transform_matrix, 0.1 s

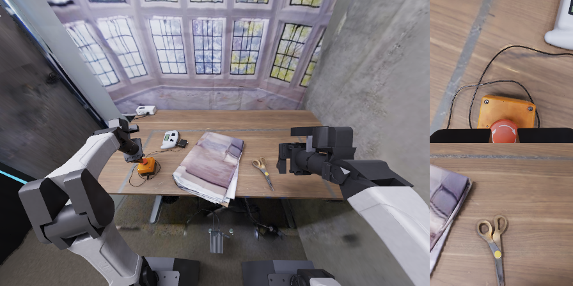R 329 -246 216, 72 0 -69, 2 -100 2, 74. L 424 399 104, 42 15 -90, 35 -94 0, 0. Camera 58 16 640, 68 3 -73, 2 -100 -2
right matrix: 0.691 0.023 0.723 0.329 0.030 -1.000 0.003 -0.246 0.723 0.020 -0.691 0.216; gripper: 0.074
left matrix: 0.840 0.346 0.417 0.424 0.312 -0.938 0.151 0.399 0.444 0.003 -0.896 0.104; gripper: 0.000

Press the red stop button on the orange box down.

right matrix: 0.691 0.023 0.723 0.329 0.030 -1.000 0.003 -0.246 0.722 0.020 -0.691 0.216
left matrix: 0.829 0.345 0.440 0.433 0.306 -0.939 0.158 0.402 0.468 0.003 -0.884 0.093
